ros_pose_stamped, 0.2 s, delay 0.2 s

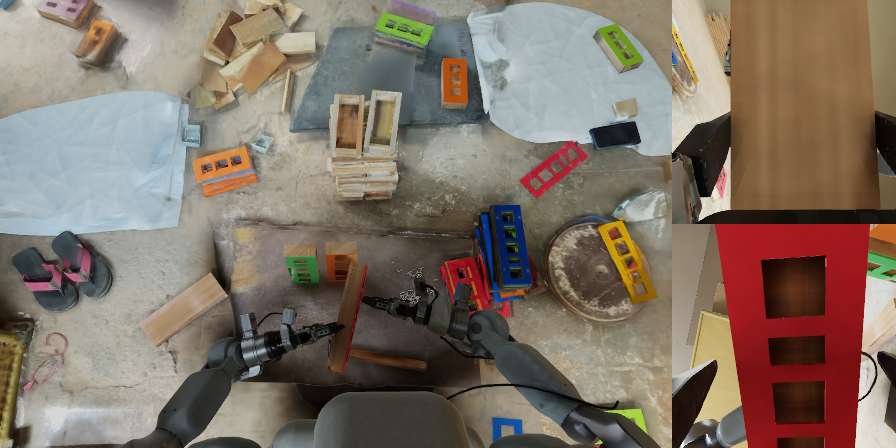R 363 -4 304, 25 97 -2, 29 -9 -95, 100. L 307 40 281, 23 -95 20, -28 13 95, 81. Camera 72 49 1513, 37 1 -93, -1 -100 -1
right_pose: {position: {x: 0.3631, y: -0.0041, z: 0.3045}, orientation: {x: -0.714, y: -0.017, z: -0.194, w: 0.673}}
right_gripper: {position: 0.1003}
left_pose: {position: {x: 0.3068, y: 0.0403, z: 0.2814}, orientation: {x: 0.632, y: -0.005, z: 0.184, w: 0.752}}
left_gripper: {position: 0.0812}

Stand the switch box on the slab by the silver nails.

right_pose: {position: {x: 0.3680, y: 0.0162, z: 0.3026}, orientation: {x: -0.714, y: -0.016, z: -0.194, w: 0.673}}
right_gripper: {position: 0.1014}
left_pose: {position: {x: 0.3068, y: 0.0403, z: 0.2814}, orientation: {x: 0.632, y: -0.005, z: 0.185, w: 0.753}}
left_gripper: {position: 0.0405}
